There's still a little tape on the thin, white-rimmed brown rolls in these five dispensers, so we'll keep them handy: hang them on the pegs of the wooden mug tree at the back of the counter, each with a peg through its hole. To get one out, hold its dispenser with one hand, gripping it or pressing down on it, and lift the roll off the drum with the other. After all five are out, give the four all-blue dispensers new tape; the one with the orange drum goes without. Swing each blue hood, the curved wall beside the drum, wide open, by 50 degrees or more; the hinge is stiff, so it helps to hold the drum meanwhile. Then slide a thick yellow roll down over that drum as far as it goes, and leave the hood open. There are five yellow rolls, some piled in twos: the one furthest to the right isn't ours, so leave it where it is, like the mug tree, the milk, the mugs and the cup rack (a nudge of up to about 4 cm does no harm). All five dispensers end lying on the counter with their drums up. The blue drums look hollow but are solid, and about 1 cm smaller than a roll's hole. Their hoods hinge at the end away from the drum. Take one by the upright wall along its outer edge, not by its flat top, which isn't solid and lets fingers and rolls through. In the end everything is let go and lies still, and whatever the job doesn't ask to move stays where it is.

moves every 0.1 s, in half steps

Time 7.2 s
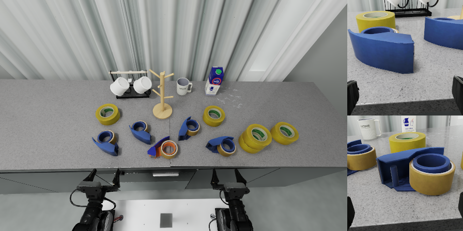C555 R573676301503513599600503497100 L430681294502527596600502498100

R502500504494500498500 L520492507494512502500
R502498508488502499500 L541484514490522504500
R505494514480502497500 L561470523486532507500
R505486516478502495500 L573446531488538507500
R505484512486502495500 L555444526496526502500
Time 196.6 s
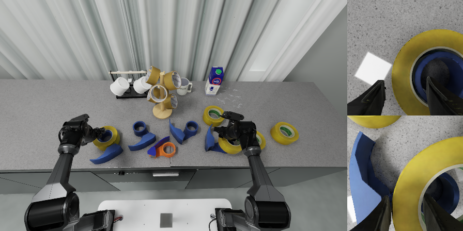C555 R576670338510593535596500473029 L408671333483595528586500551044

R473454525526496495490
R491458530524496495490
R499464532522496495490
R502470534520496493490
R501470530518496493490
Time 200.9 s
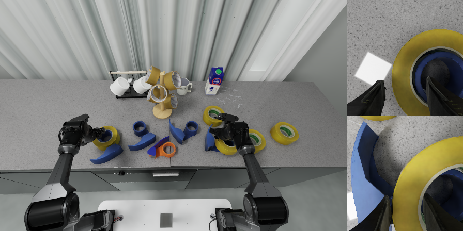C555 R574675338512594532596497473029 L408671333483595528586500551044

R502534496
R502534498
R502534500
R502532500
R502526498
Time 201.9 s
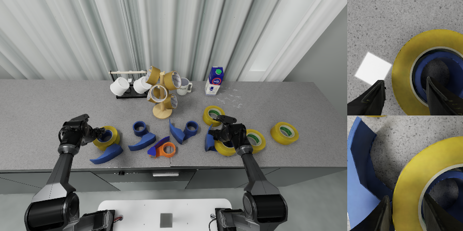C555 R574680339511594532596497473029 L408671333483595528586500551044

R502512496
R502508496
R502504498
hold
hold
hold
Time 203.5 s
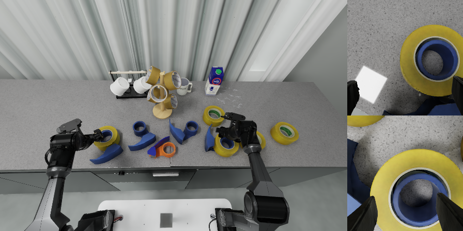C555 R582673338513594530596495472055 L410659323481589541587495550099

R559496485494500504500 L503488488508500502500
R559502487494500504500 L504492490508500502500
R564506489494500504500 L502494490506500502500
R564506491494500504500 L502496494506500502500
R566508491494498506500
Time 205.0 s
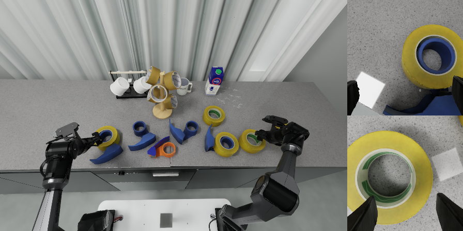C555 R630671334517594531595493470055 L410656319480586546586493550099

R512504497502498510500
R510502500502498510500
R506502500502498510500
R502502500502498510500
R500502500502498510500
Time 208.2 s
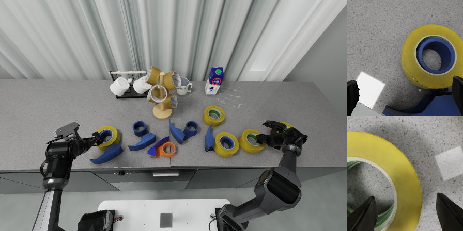C555 R636685336513594531595497470055 L410656319480586546586493550099

R507520512
R507516512
R504510510
R502504510
R502504508502498498460
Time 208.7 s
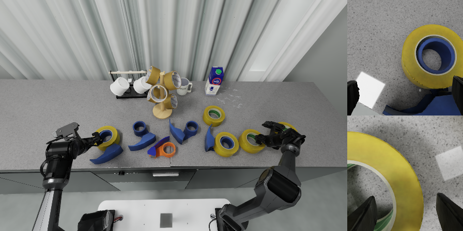C555 R637687336513594531595497469048 L410656319480586546586493550099

R504504508502498498460
R504504508502498498471
R502504506502498498486
R502504506502498498486
R502504506502500500486
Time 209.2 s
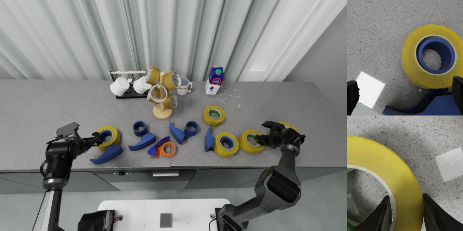C555 R637687337513594531595496470028 L410656319480586546586493550099

R502504506
R502504506
R500504506
R500504504
R502502504
hold
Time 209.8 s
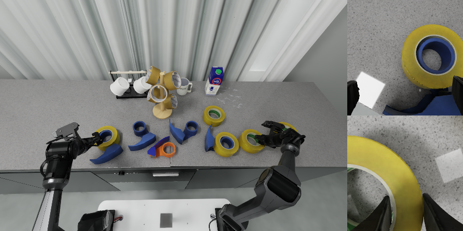C555 R637687337513594532595496470028 L410656319480586546586493550099

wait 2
R507466514510500494490
R511428528520502489490
R511408524520502489490
R509392516516502491490
R483386515516500493490
R459386518514498497490
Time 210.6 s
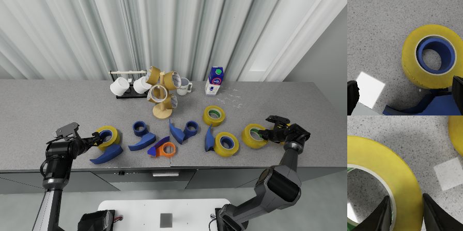C555 R638678342516591538595496470028 L410656319480586546586493550099

R437396521514494497490
R425402523516494497490
R435414517516496497490
R433426517514496497490
R425432519512494497490
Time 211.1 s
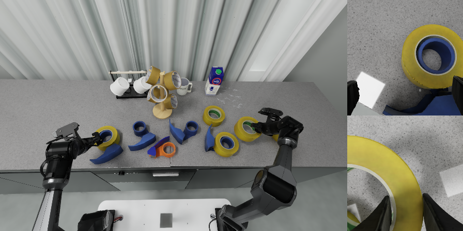C555 R625669348512590542597498475028 L410656319480586546586493550099

R429436517512494497490
R425440515512494495490
R423442516512492495490
R428446511510494496490
R428450511510494496490
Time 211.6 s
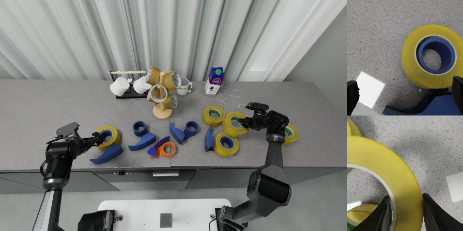C555 R608667354508589544598500482028 L410656319480586546586493550099

R424452511510494496490
R426452509510494496490
R424450509510494496490
R422450512512492495490
R428450509512494495490
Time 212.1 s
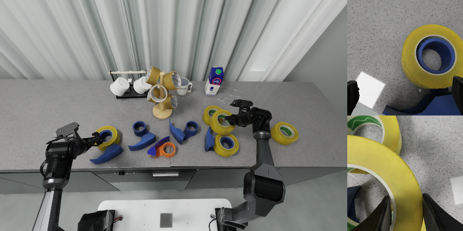C555 R590667358504590544599500490028 L410656319480586546586493550099

R428446509514494495490
R428444511514494497490
R433442513516494497490
R431444513516494497490
R429450513514494495490
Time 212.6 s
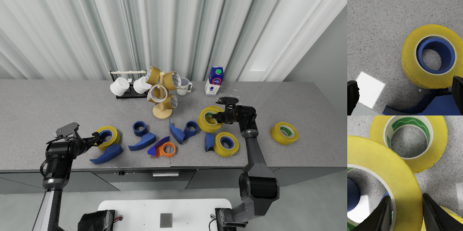C555 R575665361500589545600502496028 L410656319480586546586493550099

R437452513514494495490
R437456513514494497490
R435456513514494497490
R447456512516496497490
R447458512516496497490
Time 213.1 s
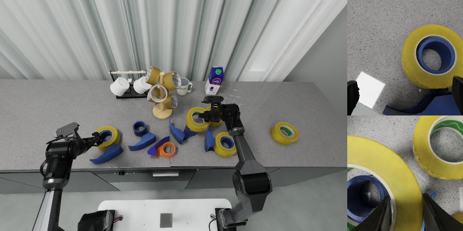C555 R557666363497589545600501504028 L410656319480586546586493550099

R451458514516498497490
R467454516518500497490
R487458513516502497490
R505460512514502495490
R514470509510504496490
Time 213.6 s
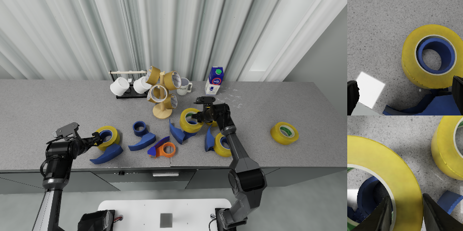C555 R550669364497590543600501506028 L410656319480586546586493550099

R514476505508504496490
R514478503506504496490
R516472499506504496490
R516470497506502496490
R516468495506502494490
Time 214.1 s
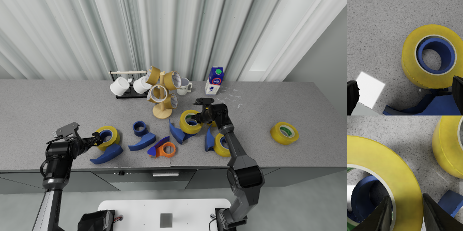C555 R550673364497592540600500506028 L410656319480586546586493550099

R516470493506502494490
R516472493504502494490
R516472491504502494490
R516472491504502494490
R516468493506502496490
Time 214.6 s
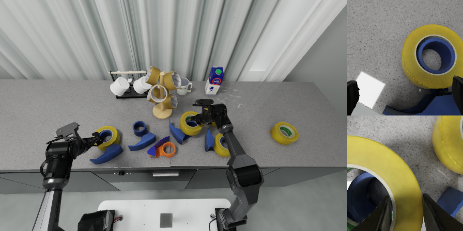C555 R550675363498593537600500506028 L410656319480586546586493550099

R516466493508502496490
R516466495508502496490
R516466495508502496490
R516466495508502496490
R516466495508502496490
R514468495506502496490
R512470497506502498490
R508476500506502500490
R504482504
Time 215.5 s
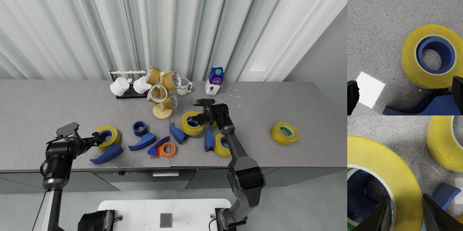C555 R552672362500593538600498505028 L410656319480586546586493550099

R502490506
R502496506
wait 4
R502500502
R506500502
R506500502
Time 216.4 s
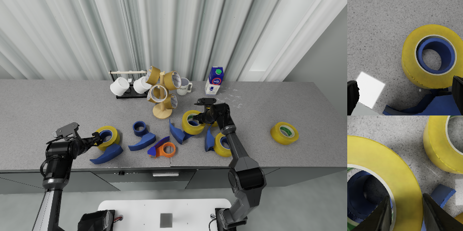C555 R553671362500592539600498504028 L410656319480586546586493550099

hold
hold
hold
hold
R496508500498500498490
R494512498
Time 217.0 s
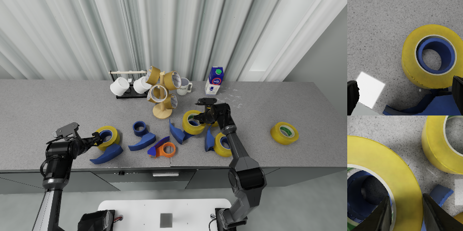C555 R554671362501592539600497504028 L410656319480586546586493550099

R494512498
R494518498496500498490
R494522498494500498490
R494528498492500498490
R492530498492500498490
R494530498492500498490
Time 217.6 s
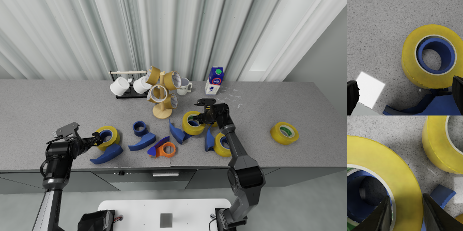C555 R553673362501593537600497504028 L410656319480586546586493550099

R494530496494500498490
R494528496
R494530496
R494528498
R494526498
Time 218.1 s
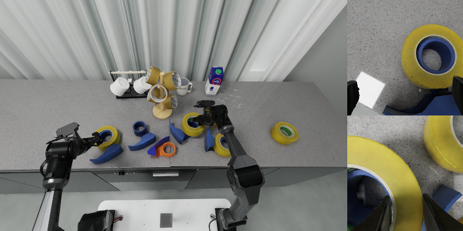C555 R553676362501593536600497505028 L410656319480586546586493550099

R494526498
R494528500
R494528500
R494522498
R494518496
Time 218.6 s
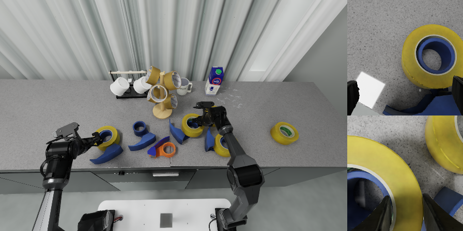C555 R553679363501593536600497504028 L410656319480586546586493550099

R494514496
R494512496
R496510496
R496510496
R496510498
R498508498
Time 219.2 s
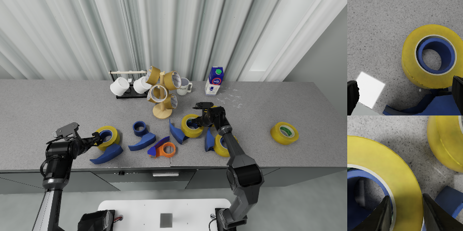C555 R553680362502594535600496505028 L410656319480586546586493550099

R500504500
hold
hold
hold
R502508494494500500518
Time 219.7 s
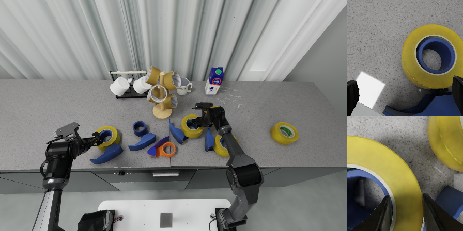C555 R553681362502594535600496504030 L410656319480586546586493550099

R502518490490502498518
R502514492492500498512
R502514490492500498500
R503492486492500498500
R503468482492500498500
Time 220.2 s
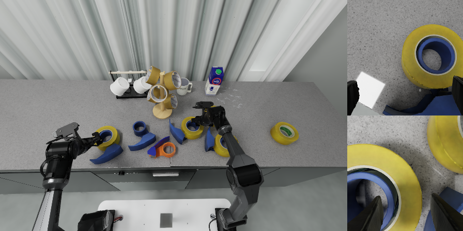C555 R552679363502593536600497504044 L410656319480586546586493550099

R528464495498502498513
R552470508504504498513
R573484521508506498506
R581492530512506497500
R567496531514504499500
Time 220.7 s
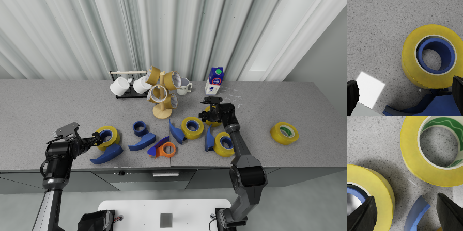C555 R563672367504590543600496499056 L410656319480586546586493550099

R566498533516504499500
R570502535516504499500
R565504531514504499500
R565506531514504499500
R561510529514504499500
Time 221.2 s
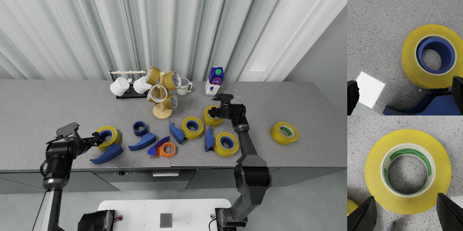C555 R575670374506584554600496494056 L410656319480586546586493550099

R555512530514504499500
R543514524510502500500
R535516520506502500500
R531516517504502502500
R529514515504502502500
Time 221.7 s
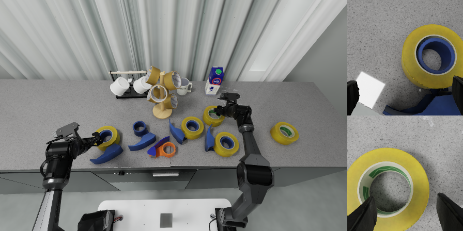C555 R584669379509579561600496491056 L410656319480586546586493550099

R525512513504502502500
R521512511504500500500
R521514511504500500500
R521514511504500500500
R516514507
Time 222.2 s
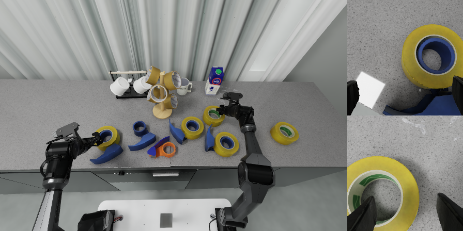C555 R588669381510577563599495490056 L410656319480586546586493550099

R510516504498500502500
R506518498
R506516498
R506516498
R506512500
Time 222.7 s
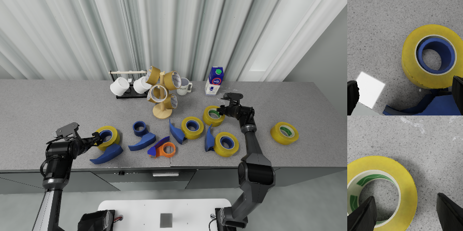C555 R588670381510577563599496490056 L410656319480586546586493550099

R504512500
R504512500
R504512500
R504510500
R502508502
R500504502
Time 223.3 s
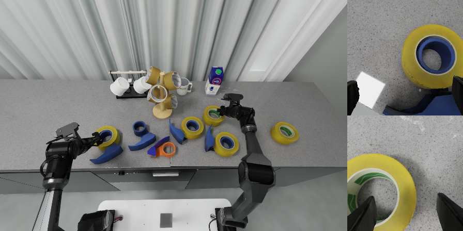C555 R589671381509577563599496490056 L410656319480586546586493550099

hold
hold
hold
R500518506
R499534514
R499548518
